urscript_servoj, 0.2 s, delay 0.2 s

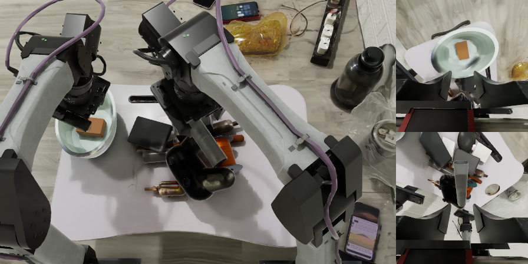R joints 38 111 112 -83 1 5, 279 -7 183, 11 8 -99, 55 -84 0, 59. L joints -5 99 81 -66 -21 -74, 329 234 118, 12 35 -93, 94 -33 -1, 59. Camera -8 -36 833, 38 5 -92, 1 -100 -5
servoj([0.6673, 1.9400, 1.9471, -1.4434, 0.0130, 0.0899]) # right
rq_move(82) # right
servoj([-0.0806, 1.7312, 1.4152, -1.1586, -0.3702, -1.2916]) # left
rq_move(81) # left

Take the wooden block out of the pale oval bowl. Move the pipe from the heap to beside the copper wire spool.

servoj([0.6747, 1.9641, 1.9971, -1.4821, 0.0116, 0.1028]) # right
rq_move(84) # right
servoj([-0.0972, 1.8116, 1.4194, -1.1654, -0.4078, -1.5556]) # left
rq_move(87) # left
